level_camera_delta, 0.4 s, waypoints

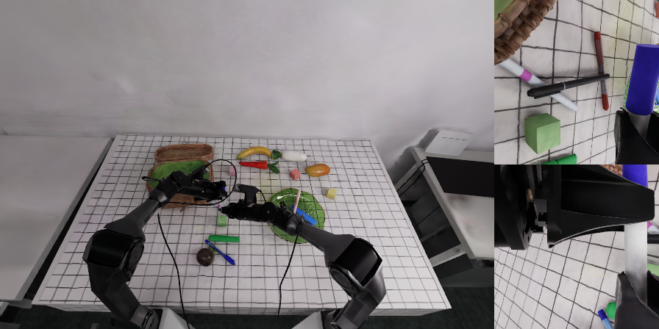R -48 759 397, -65 66 39, 76 60 26, 15. L -69 750 456, 62 74 27, 76 -65 6, 15. Camera 894, 2 78 63, 100 -3 0

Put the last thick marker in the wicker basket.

R501500501500500500515 L502500501500500500490
